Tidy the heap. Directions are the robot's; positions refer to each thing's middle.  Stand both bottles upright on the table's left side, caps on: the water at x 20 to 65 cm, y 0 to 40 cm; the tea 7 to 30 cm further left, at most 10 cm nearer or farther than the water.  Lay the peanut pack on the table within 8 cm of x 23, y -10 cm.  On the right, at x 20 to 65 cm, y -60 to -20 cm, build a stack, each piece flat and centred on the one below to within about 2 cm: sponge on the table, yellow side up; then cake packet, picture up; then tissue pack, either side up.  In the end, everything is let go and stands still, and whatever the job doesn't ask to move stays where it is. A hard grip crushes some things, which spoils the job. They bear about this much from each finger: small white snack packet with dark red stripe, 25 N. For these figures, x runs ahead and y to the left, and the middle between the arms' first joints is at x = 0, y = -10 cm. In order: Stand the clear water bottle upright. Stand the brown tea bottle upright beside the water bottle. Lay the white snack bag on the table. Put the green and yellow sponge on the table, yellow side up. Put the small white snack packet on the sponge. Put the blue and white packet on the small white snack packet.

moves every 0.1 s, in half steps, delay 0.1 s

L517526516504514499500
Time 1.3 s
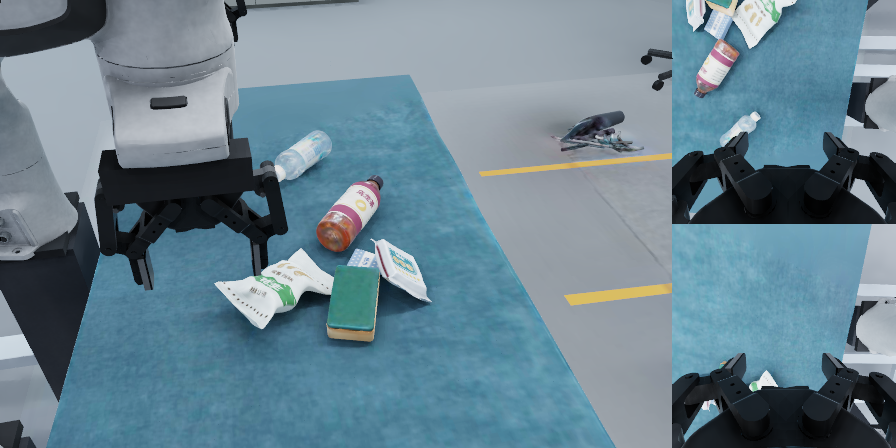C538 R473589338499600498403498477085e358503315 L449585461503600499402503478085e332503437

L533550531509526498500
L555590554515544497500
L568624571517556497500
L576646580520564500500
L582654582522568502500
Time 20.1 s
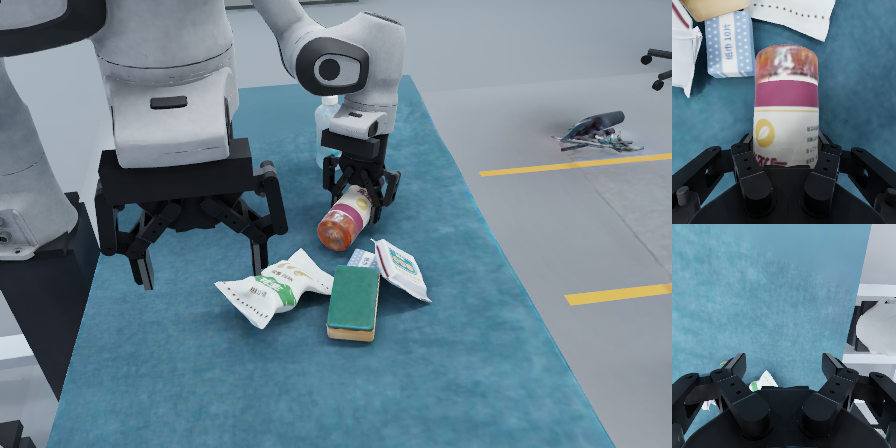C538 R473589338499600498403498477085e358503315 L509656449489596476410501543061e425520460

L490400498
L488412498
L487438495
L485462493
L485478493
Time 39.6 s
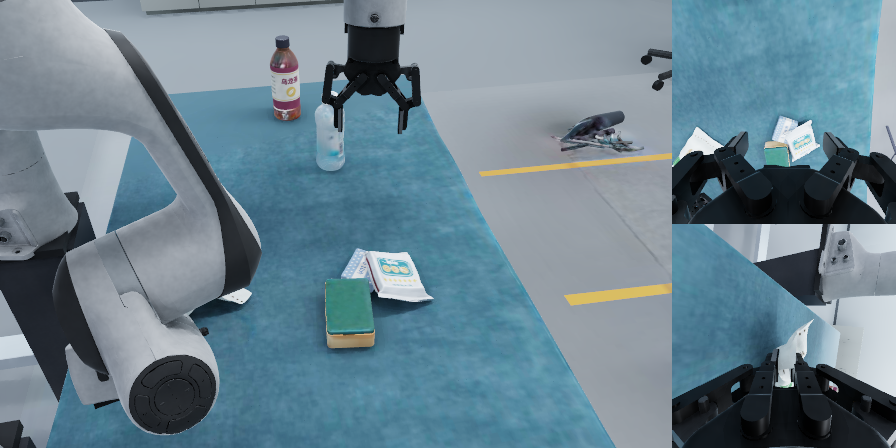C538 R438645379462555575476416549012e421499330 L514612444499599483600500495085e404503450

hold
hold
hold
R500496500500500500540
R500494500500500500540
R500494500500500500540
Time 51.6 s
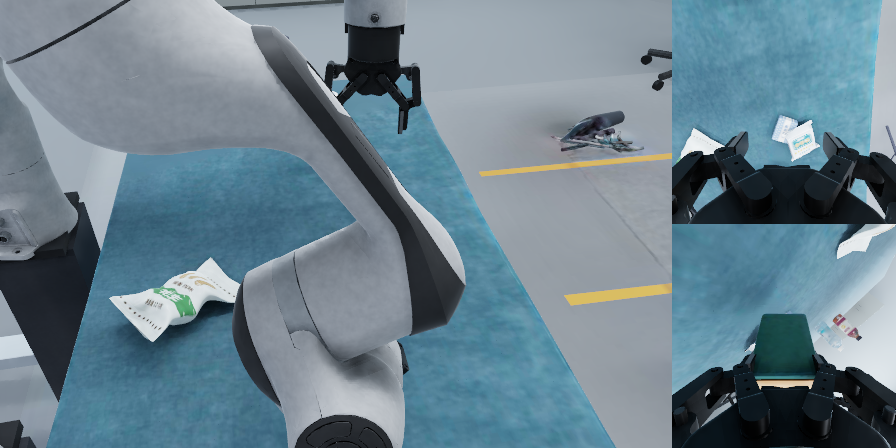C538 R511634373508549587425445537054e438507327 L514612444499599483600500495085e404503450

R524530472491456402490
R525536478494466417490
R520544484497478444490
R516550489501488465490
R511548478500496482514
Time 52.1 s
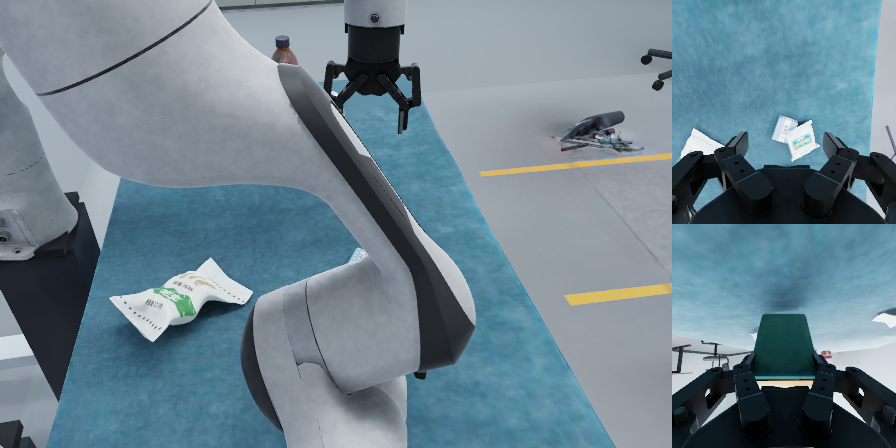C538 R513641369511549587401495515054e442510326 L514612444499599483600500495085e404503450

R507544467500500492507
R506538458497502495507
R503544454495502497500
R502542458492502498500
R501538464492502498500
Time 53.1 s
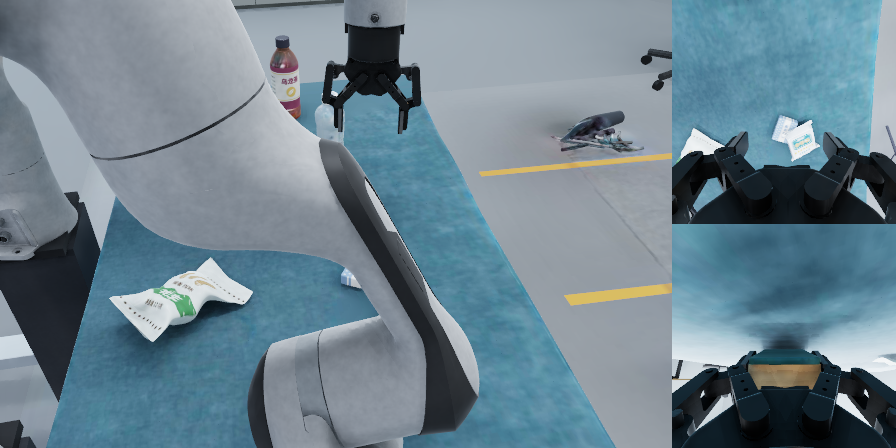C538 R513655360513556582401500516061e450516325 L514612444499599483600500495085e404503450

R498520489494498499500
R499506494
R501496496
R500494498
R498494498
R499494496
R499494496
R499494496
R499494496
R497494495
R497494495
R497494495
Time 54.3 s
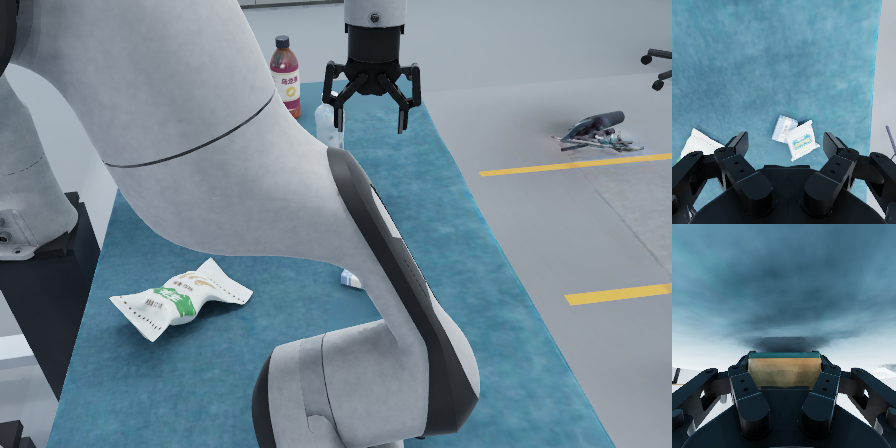C538 R514658359512558580401500515061e451517326 L514612444499599483600500495085e404503450

R496496497
R496496499
R496498501
R496498501
R496498501
R496498499
R496500499
R496500499
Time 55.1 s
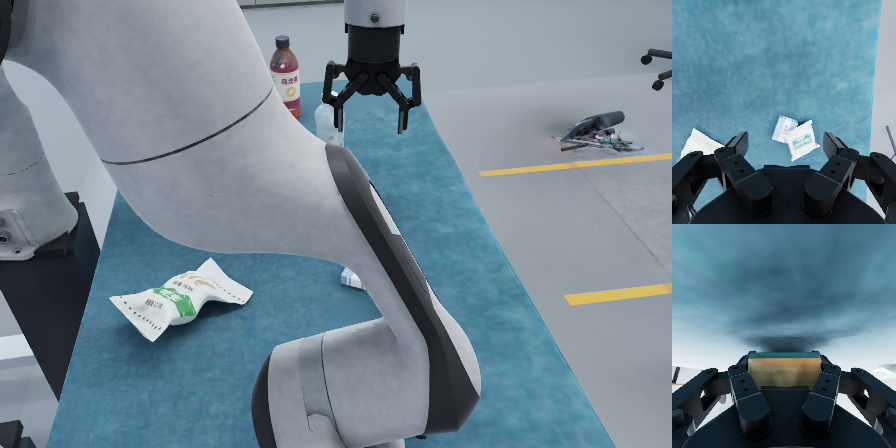C538 R514658359512559580401501515061e451517326 L514612444499599483600500495085e404503450

hold
hold
hold
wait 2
R500498500500500500523 L511520486497494504500
R500496500500500500523 L522542474496488507500
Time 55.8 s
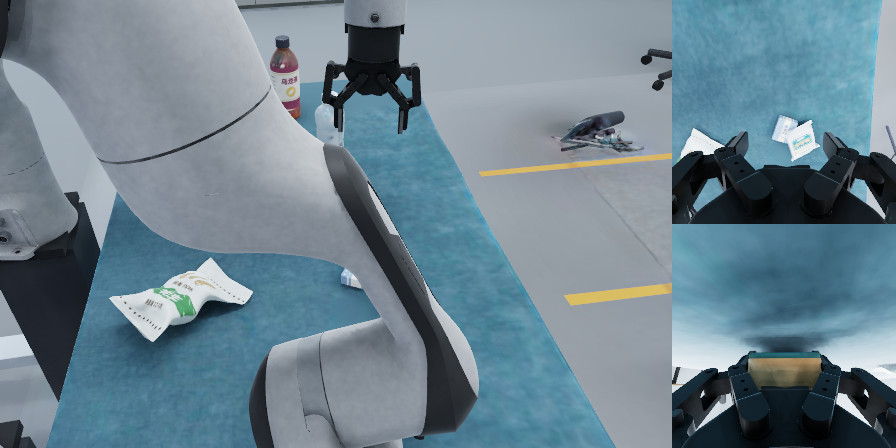C538 R513658359512559580401501515063e451517326 L514612444499599483600500495085e405504450

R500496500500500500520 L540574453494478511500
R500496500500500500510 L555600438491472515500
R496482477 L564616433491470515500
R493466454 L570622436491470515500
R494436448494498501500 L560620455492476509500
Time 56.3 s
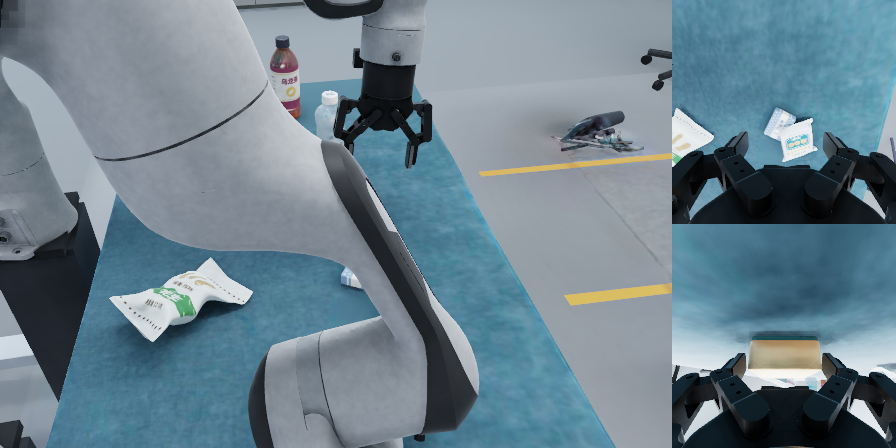C538 R513657357512559580401501514085e449515326 L518624434493598479599509509085e415510451

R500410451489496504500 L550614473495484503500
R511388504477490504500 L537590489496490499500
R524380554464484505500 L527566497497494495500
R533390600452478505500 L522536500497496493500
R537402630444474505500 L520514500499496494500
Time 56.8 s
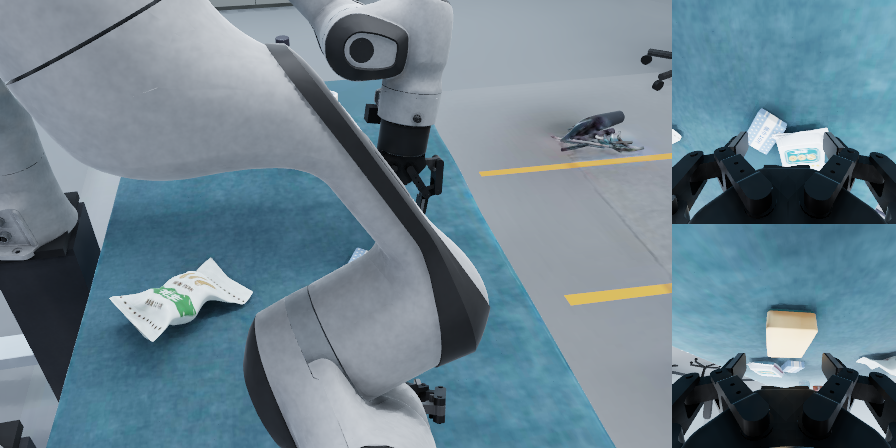C538 R515641353505570571400502505085e438507326 L523643430489597477598515516085e427521451

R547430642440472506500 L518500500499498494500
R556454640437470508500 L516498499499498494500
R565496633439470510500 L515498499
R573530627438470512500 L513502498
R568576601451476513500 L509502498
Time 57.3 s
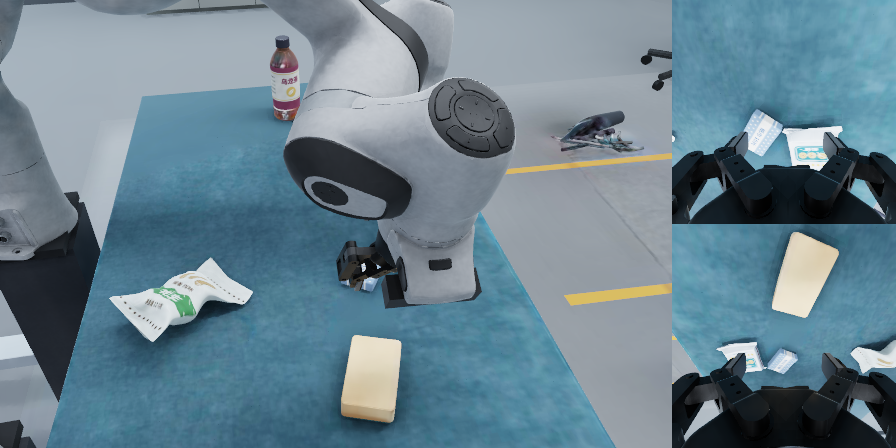C538 R520626379490592538402497482085e430504336 L524644430491597477598513517085e428522451

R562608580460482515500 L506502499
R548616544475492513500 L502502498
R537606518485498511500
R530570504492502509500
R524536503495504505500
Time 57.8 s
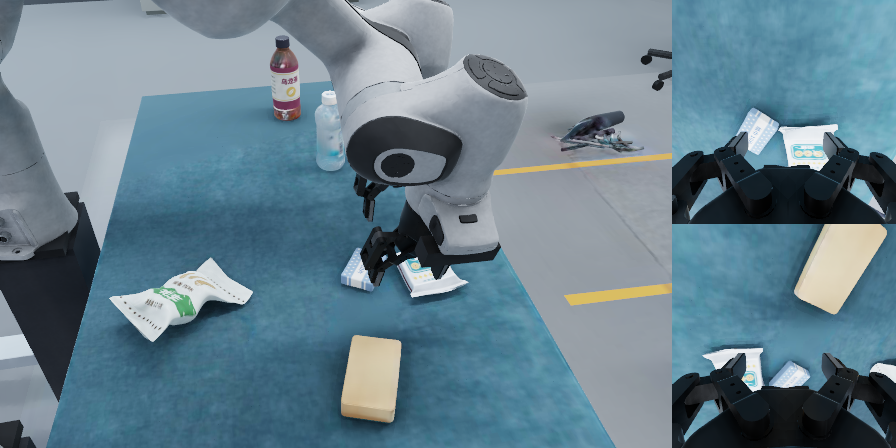C538 R526641391483597517405488472085e442514348 L526644430493597476598512518085e428522450

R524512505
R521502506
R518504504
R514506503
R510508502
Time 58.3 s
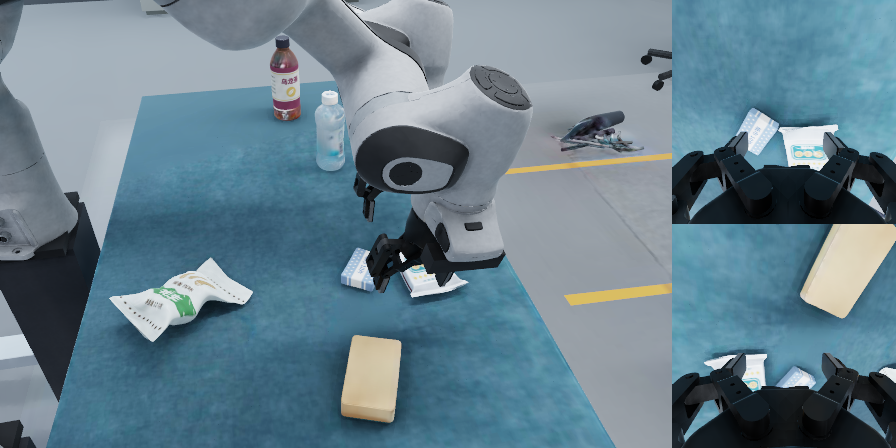C538 R528643391483597516405488473085e444517349 L526644430492597476598512518085e428522450

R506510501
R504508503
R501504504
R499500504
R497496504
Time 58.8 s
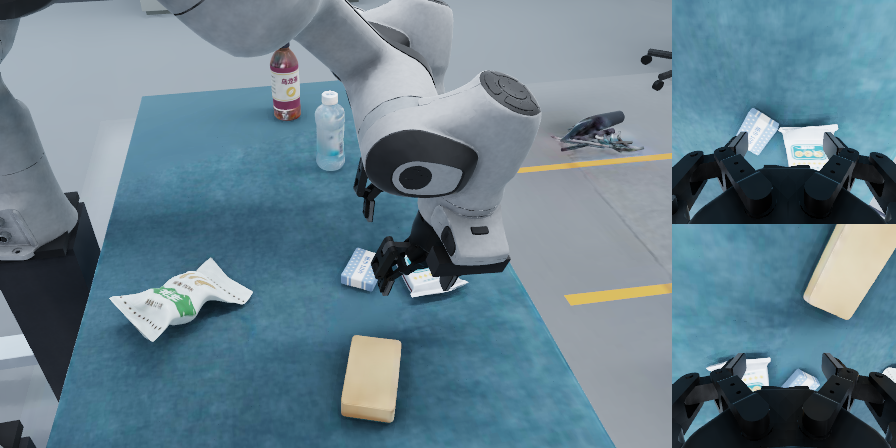C538 R529645391481597515404486474085e446518350 L526644430492597476598512517085e428522450

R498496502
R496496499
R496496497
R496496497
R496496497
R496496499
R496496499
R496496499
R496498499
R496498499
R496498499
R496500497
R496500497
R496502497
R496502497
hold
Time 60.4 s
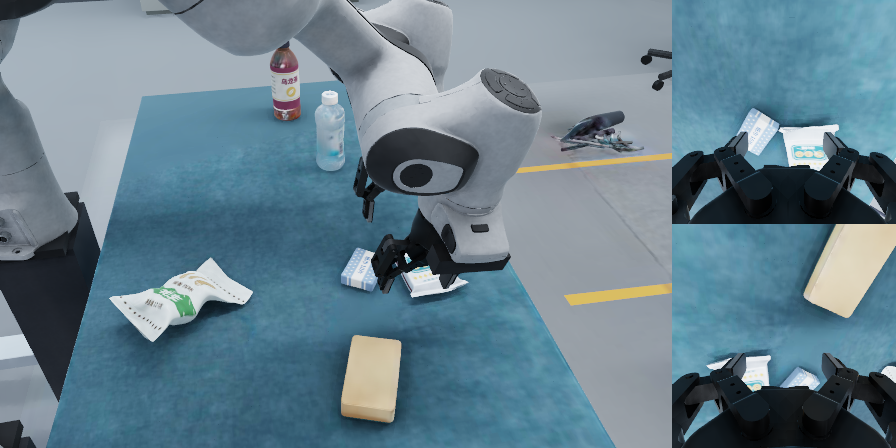C538 R529644392481597516405486474085e446518350 L525644430492597476598512517085e428522450

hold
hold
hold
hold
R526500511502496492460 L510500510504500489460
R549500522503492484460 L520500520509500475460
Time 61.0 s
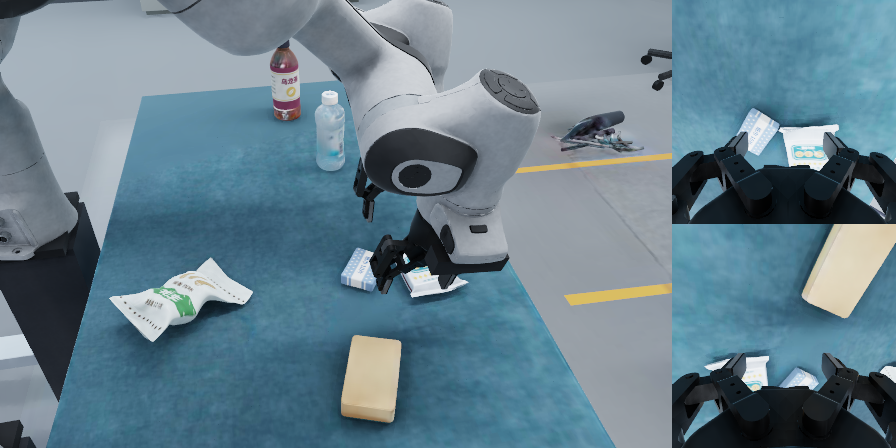C538 R528644391481597516405486474083e446518350 L526644430493597476598511517083e428522450

R575500533506488479460 L518516522511500474460
R591504543507486475460 L510530520513502478460
R586524538504488478460 L502542511509502487460
R575546531504490482460 L499548504507502493460
R555564523502492488460 L502548500505502497460
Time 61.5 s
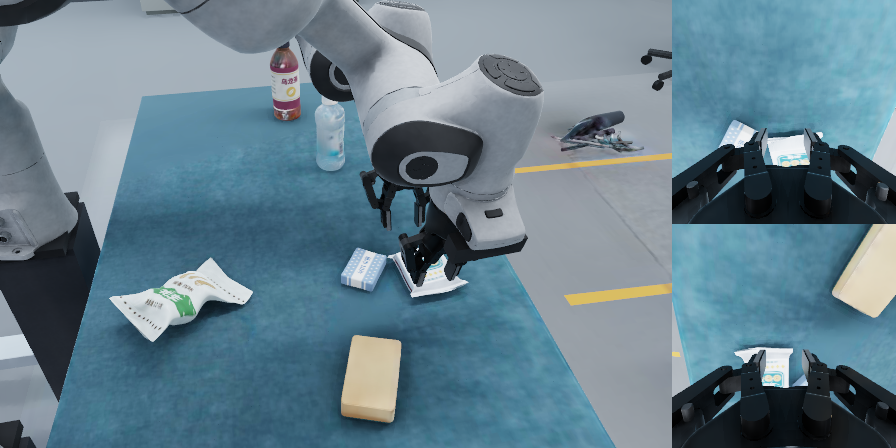C538 R537642396491598518405497469037e447520350 L529648433507598481598497519038e427521450

R542572516502494492468 L506548499504504499467
R532568513501496494478 L509550498502504500477
R530558512501498496488 L511552498502502500487
R528552514 L513540498
R530548514 L515530497
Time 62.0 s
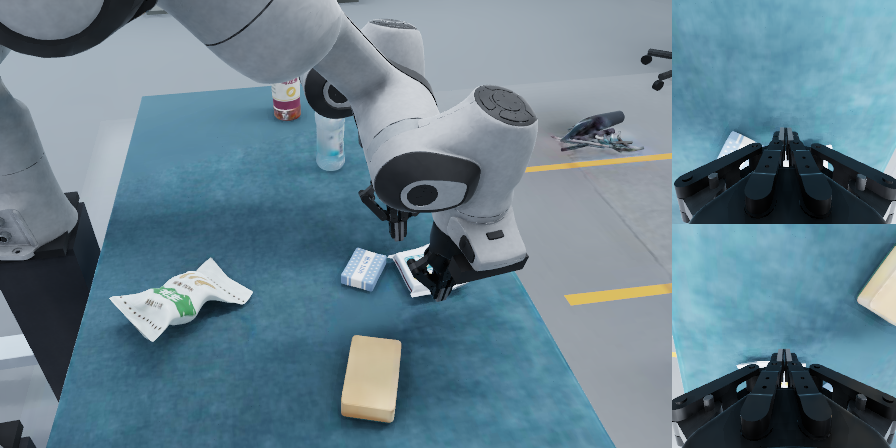C538 R540652396493598517406499467001e451525353 L527654434507598481598496518001e429523450

R528538514505498497500 L515520497
R528528514505498497499 L517514495
R528520514505498495499 L517512495
R526514513505498495499 L515512495
R522512525 L519510485
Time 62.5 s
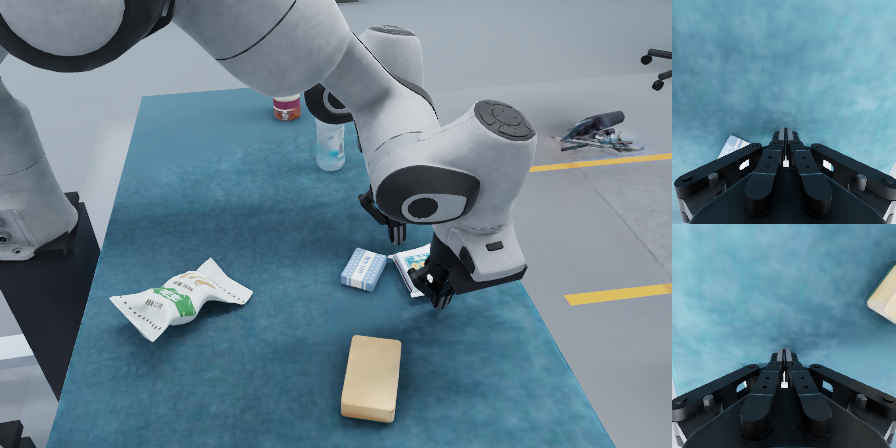C538 R540655396494598516406499467001e453527353 L527656434507598482598496519001e430524450

R515512536 L521508476
R507512546 L523506468
R502512551 L522504462
R504508542 L516500473
R506506534 L510496480
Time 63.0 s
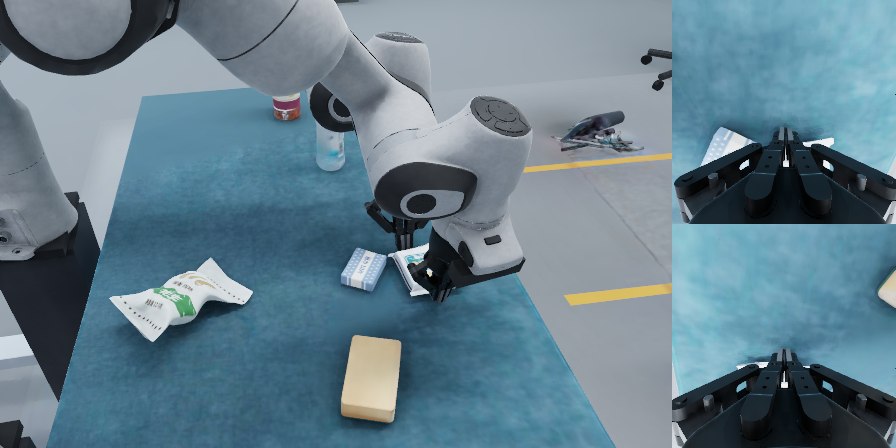C538 R541655400494598518406501465001e453528354 L530657430508598482599495516001e432526448

R506506534 L508496481
R504508529 L505496483
R504504523 L505492487
R504500523 L502488488
R504478523 L502466488
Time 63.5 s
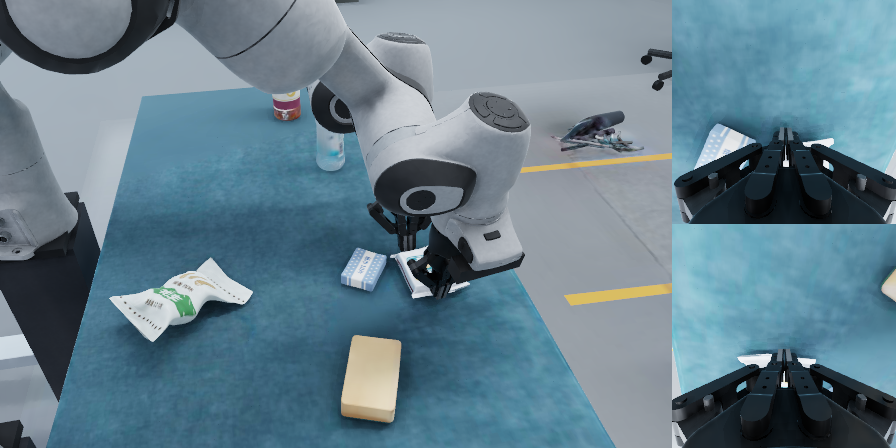C538 R541655401495598518406501465001e452528354 L531656429509598482598494517001e432526447

R504456523 L500444488
R502436521 L498426489
R496422520 L494412489
R492428519 L490418490
R488438518 L486428489
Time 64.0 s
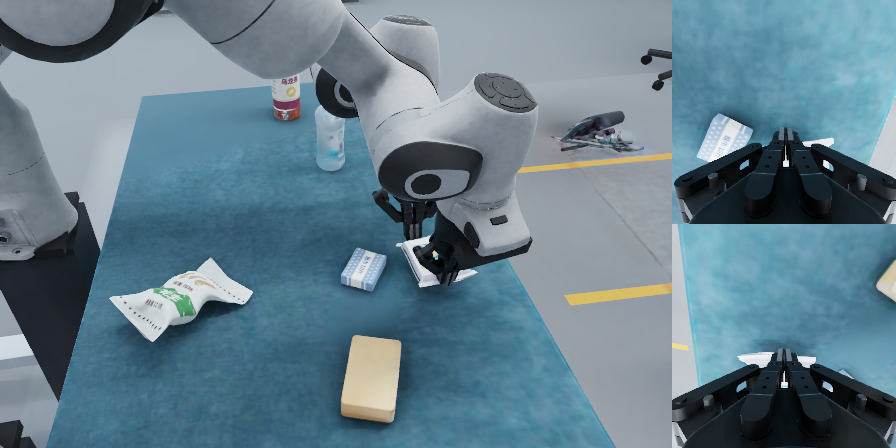C538 R543647402497598519406503466001e451525353 L533649429509598482598494517001e430524447

R487462516 L484452489
R485480515 L482470488
R485494515 L482484486
R483498515495502505499 L482490486
R485500515 L482490486
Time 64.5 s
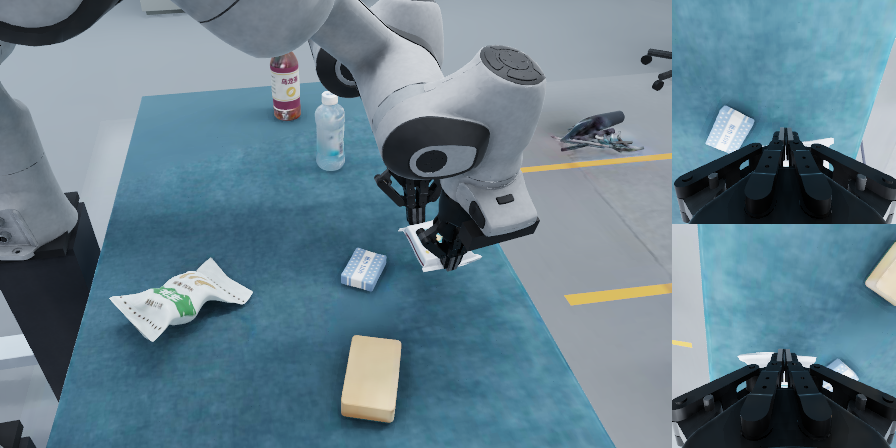C538 R543641402497598520406504466001e449522352 L533643429509598482598494517001e427521447

R485498515 L482490488
R489498516 L486488489
R493496515 L490488490
R495496513 L492488490
R495496513 L492488488
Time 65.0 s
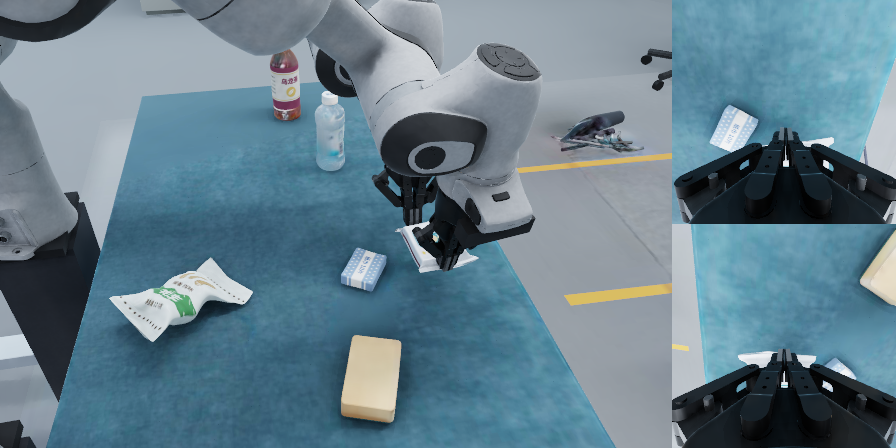C538 R542642402496598517406502466001e448522352 L532643429507598482598496518001e427520446

R495496513 L494488491
R480492490500506502499 L485484464500508500499
R464486466500514502499 L475478440498514502499
R447482440500520502499 L466474416498522502499
R436476424500524502499 L458472402496526501499
R431476419500526500499 L455472397496530501499
R428478420500528498499 L453474399496532501499
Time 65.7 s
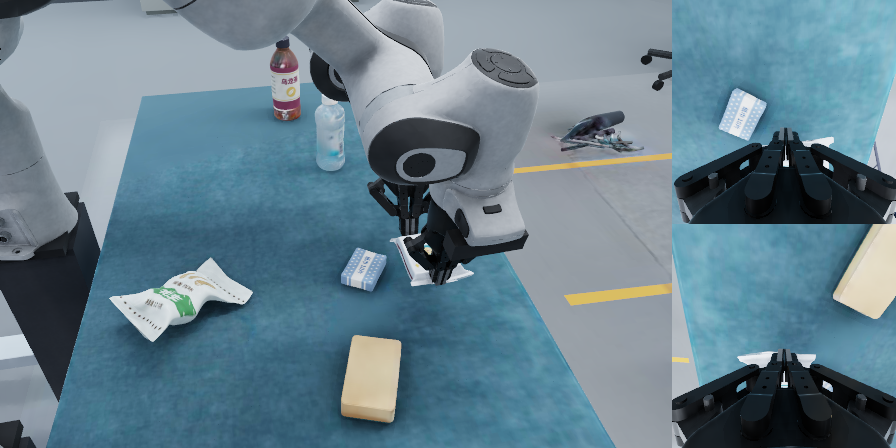C538 R537640392495599515403499475001e444517349 L529641419505598481599497510001e426519443

R428482422500528498499 L452478401494532501499
R427484424501528496499 L452482401494532501499
R427488424501528496499 L452488401494532501499
R429492425501528496499 L453490399494532501499
R432494423501528496499 L455494399494534501499
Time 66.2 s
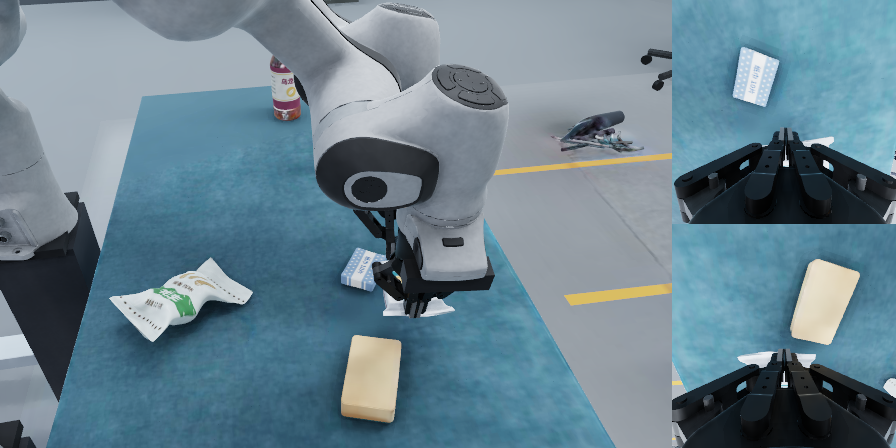C538 R526638375496599514400497492001e436508342 L523639402501598479600498493001e424517439

R434496424501528496499 L455496397494534501499
R436500424501528496499 L457500398494532501499
R436502424499528496499 L457504398494532501499
R444514434499526496499 L463518407494530501499
R452524444499522494499 L468532416494526501499
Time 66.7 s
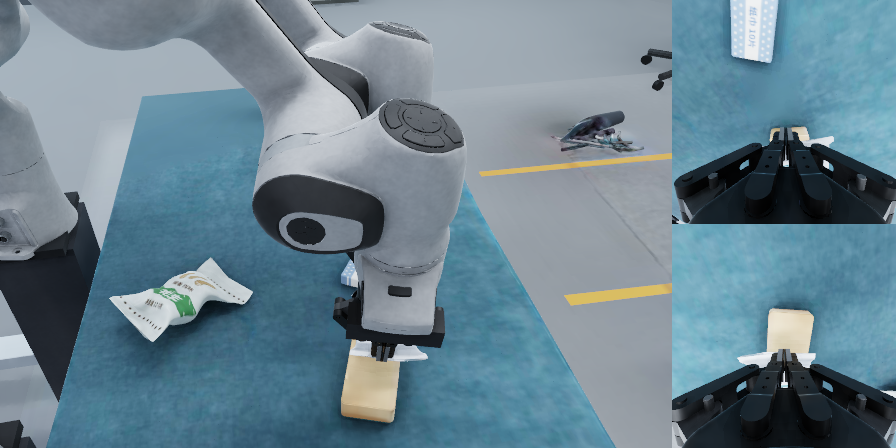C538 R515639358497599513400496509001e428503336 L516640385496597478597498477001e423517435

R469534469499514494499 L479544441494520501499
R484540489501510494499 L491550462494514499499
R497538504503506495499 L503550476494508499499
R506538511503504495499 L507546483495506497499
R510528512503502495499 L509534484495506497499
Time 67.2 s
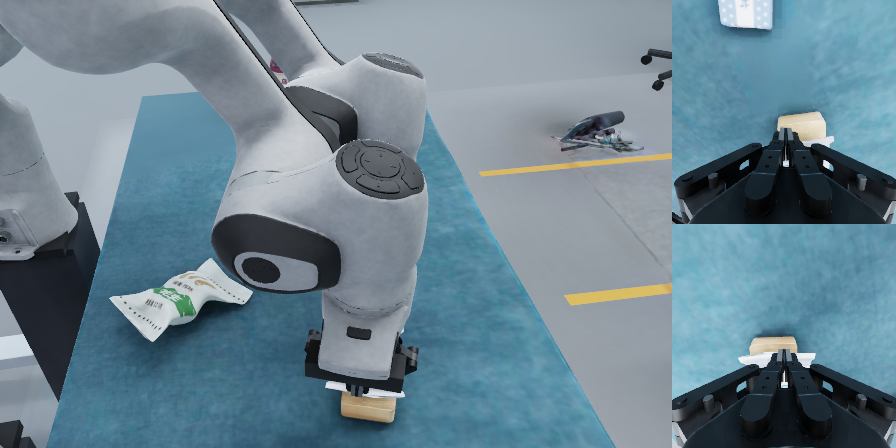C538 R509645351498599512401496517001e427502334 L511646378493597478595500469001e425520433

R512518513503500495499 L511522484495506497499
R512510513503500495499 L511514484495504497499
R512506511503500495499 L511510484496504497499
R512506511503500495499 L511510484496504497499
R512506511503500495499 L511510484496504497499
R512506511503500495499 L511510484496504497499
R512506511503500495499 L511510484495504497499
R520498514503500495499 L519502487495504497499
R529488518503500495499 L528492491495504497499
R533498519503500495499 L532502492496504497499
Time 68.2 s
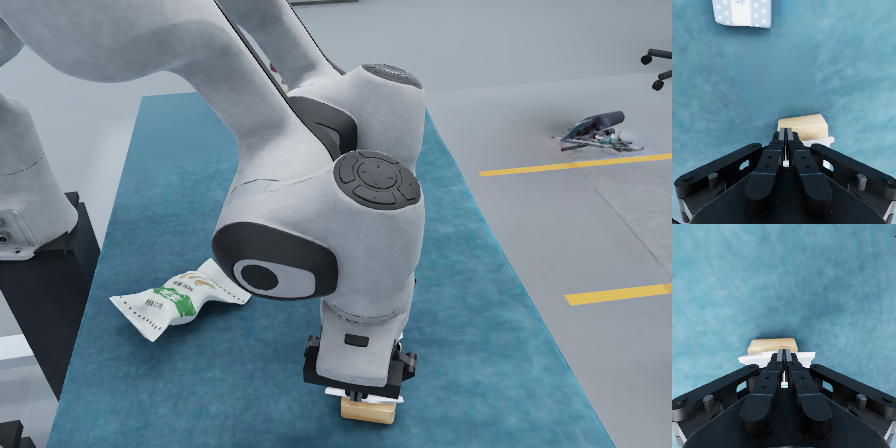C538 R509647351499599512402496517001e429503335 L511648378493597477595499469001e427521432

R533508519 L532512492496504497499
R525514517 L522518490496506499499
R519514516 L516518489496506501499
R517512516 L513516488496506501499
R515510515 L513512488496504499499
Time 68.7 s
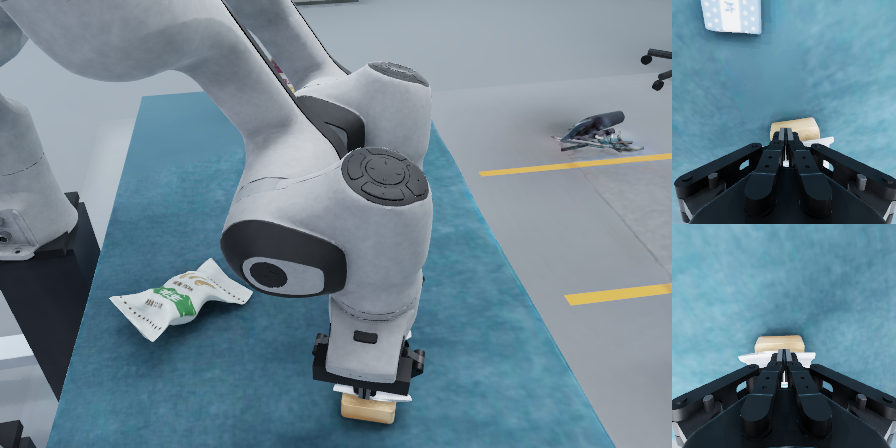C538 R511647351499599511402497517001e430503336 L514648379494597477595498469001e428522433

R515508515 L511508488
R515508515 L511508488
R515508515 L511508488
R515508515 L511508488
R511504508 L507506493
R507502504 L503504496
R503500495 L501502504
R500498488 L500502512
R500482471 L502484531
R496466456 L503468547
R493432454503500496540 L496430573496504499540
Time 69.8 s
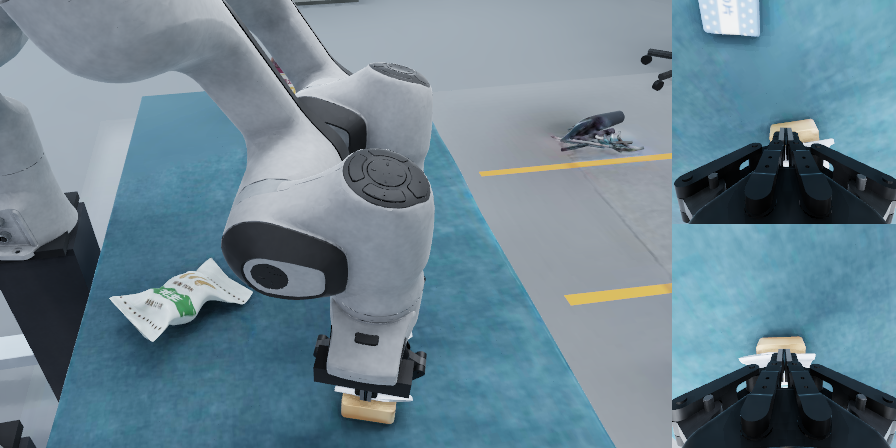C538 R512646350500599512402498518001e429503335 L515648380495597477595498469001e427522433

R489400453502498498540 L486396591496504501540
R486394509500502500540 L458384618496504501540
R485398566498508500540 L432386637498504502540
R485418615494512501540 L411398649498504502540
R489438645491512502540 L400408653498502502540
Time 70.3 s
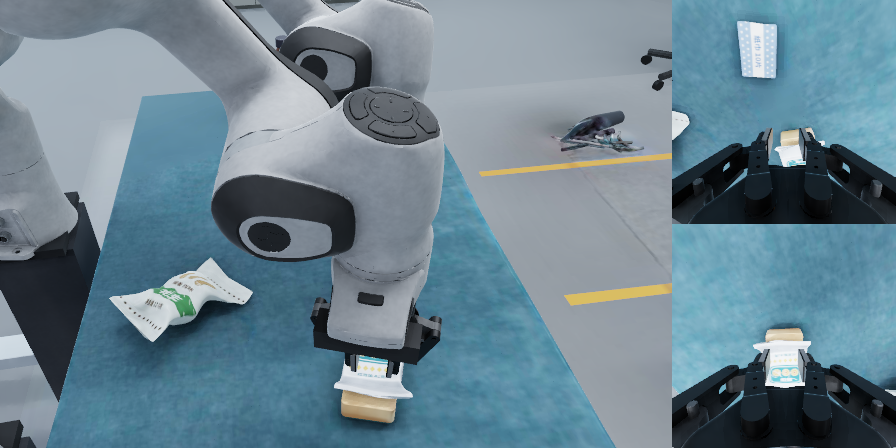C538 R512631352501599512402499519037e420499330 L514632396495597477595498468036e418513439

R498460655491512502535 L396414655498502502540
R506476652491514502525 L396414653498502500535
R514498646489514502516 L397414649498502500526
R520514645487514504506 L399414647496504499516
R524536644487514504500 L400414645496504499507
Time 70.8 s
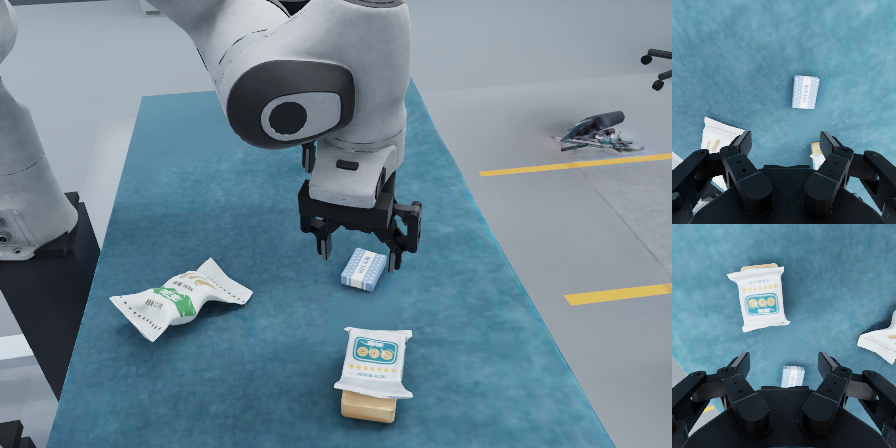C538 R509622383502600508404500526076e417499335 L500616424494597477595499468081e398501444

R528552646487514504500 L402416642
R531568643489514502500 L406422634
R531578639489514502500 L412428625
R533586600489512502500 L426446597
R532590565491508502500 L440462574
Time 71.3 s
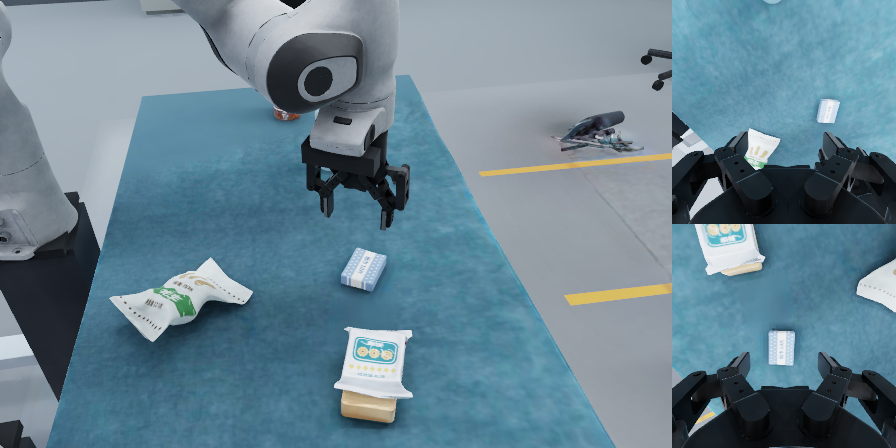C538 R509629411501600503406500534076e426505349 L487599451494597476595498468085e381496445

R531568529494504501500 L457482540
R531542506 L471498521
R531518500 L478506510
R527504499 L482510509
R525502497 L482510509
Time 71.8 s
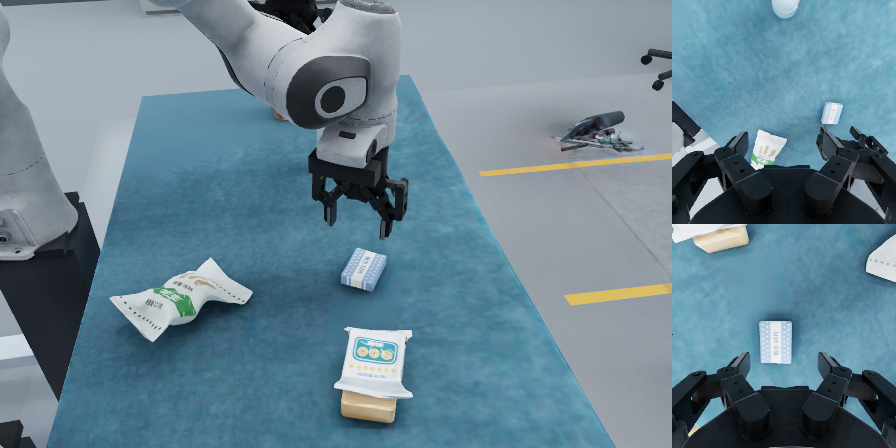C538 R510639417499600500407499536076e432512356 L482595457495597475595497469085e375495445

R523504496 L482508509
R519506496 L484506509
R515508497 L488502510
R508508500 L493500507
R504506503 L497498504
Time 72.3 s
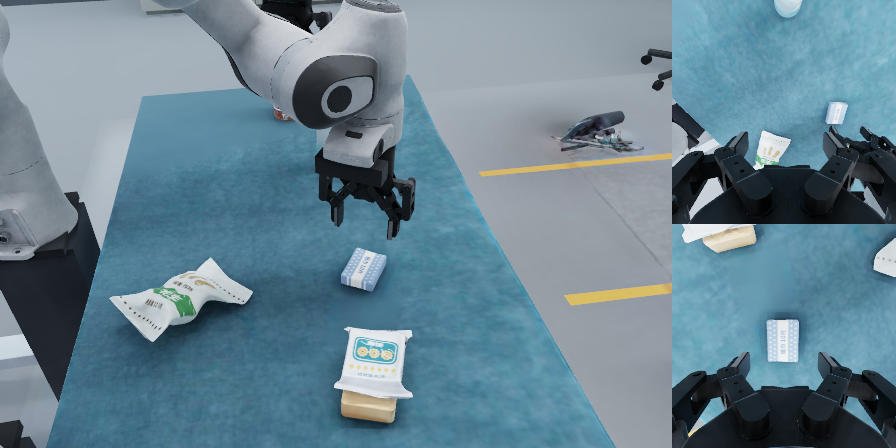C538 R512639416500600499407501536076e433512356 L480596458494597475594498467085e375495445

hold
hold
R498496502
R498496502
R498496502
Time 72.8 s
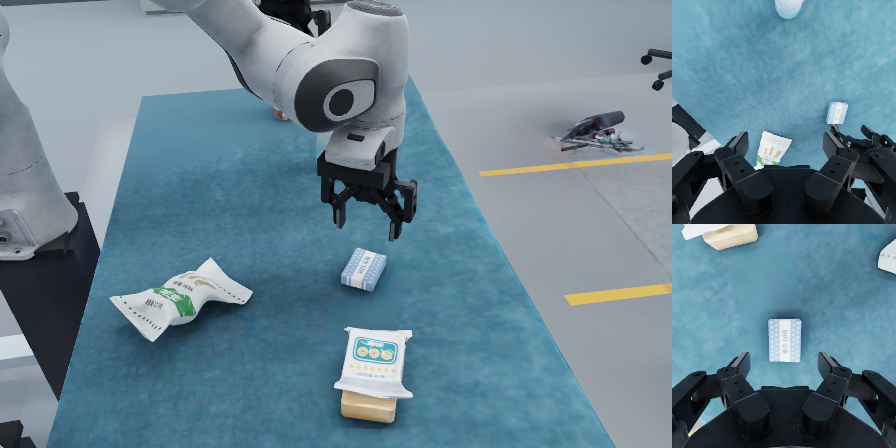C538 R513639417501600499407501536076e433513357 L480596458494597476594498466085e374495445

R496498501
R496498501
R496498501
R496498499
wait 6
R498522498
R498546498
R498572498
R498592500
R500590502
R502580502
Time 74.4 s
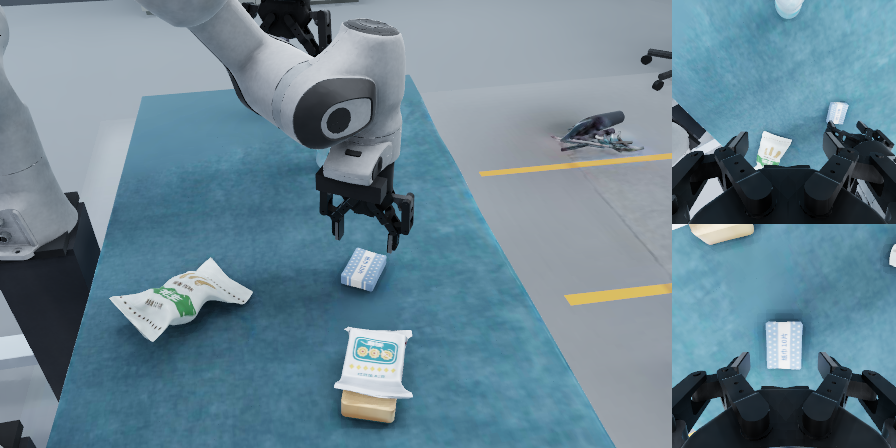C538 R512647416501600499407501536076e435515359 L480596458494597476594498466085e374495445

R503566505
R505556505
R507538507
R507524507
R509514508
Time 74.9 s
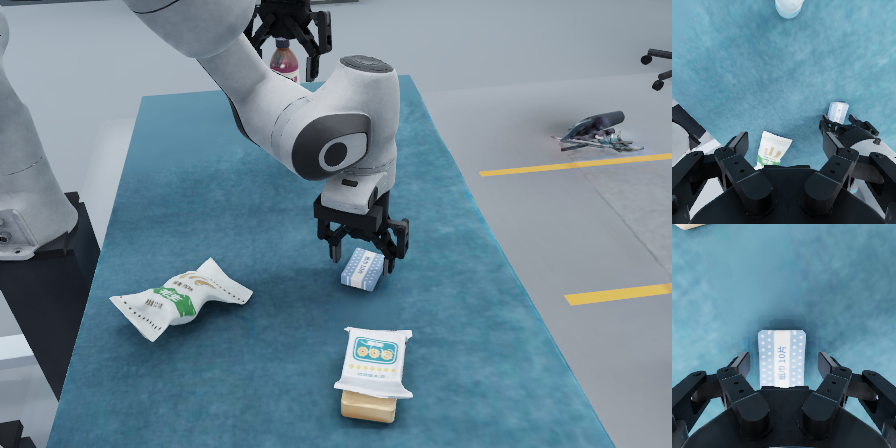C538 R512657416501600498407502536076e439520362 L480596458494597476594498466085e374495445

R509510508
R509506508504500501460
R509504508504500501460
R507504507504500503460
R507506507502500502460
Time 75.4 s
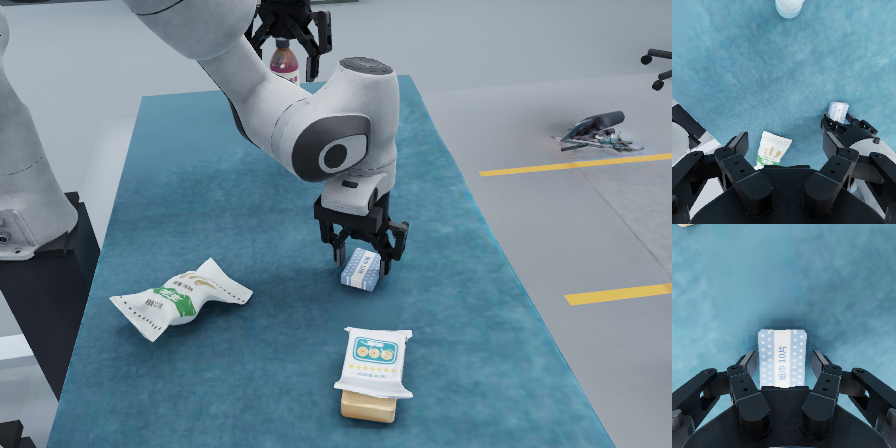C538 R512657416502600499407502536058e439520362 L480596458494597476594498467085e374495445

R505506505502500502460
R503508505502500502460
R502482502502500502460
R502456502502500502460
R502424502
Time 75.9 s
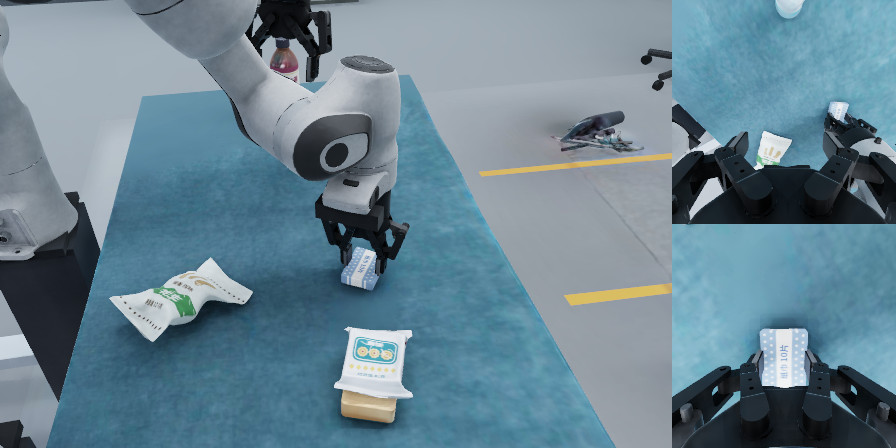C538 R513656417502600499407502536044e439520362 L480596458494597476594498467085e374495445

R496398499
R493400496
R489414492
R488446489
R489472485
